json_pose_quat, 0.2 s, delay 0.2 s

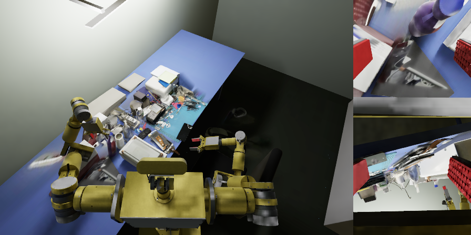R 465 -149 45, 9 93 -35, -93 21 32, 83. L 411 431 227, 1 0 -100, 1 -100 0, 83. Camera -185 -44 1312, 57 0 -82, 1 -100 1
{"right": {"position": [0.465, -0.149, 0.045], "rotation": [0.349, -0.440, 0.695, 0.449], "gripper": 0.083}, "left": {"position": [0.411, 0.431, 0.227], "rotation": [0.001, 1.000, 0.004, 0.004], "gripper": 0.083}}

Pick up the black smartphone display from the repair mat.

{"right": {"position": [0.496, -0.127, 0.038], "rotation": [0.307, -0.140, 0.739, 0.583]}, "left": {"position": [0.411, 0.431, 0.226], "rotation": [0.001, 1.000, 0.004, 0.003]}}
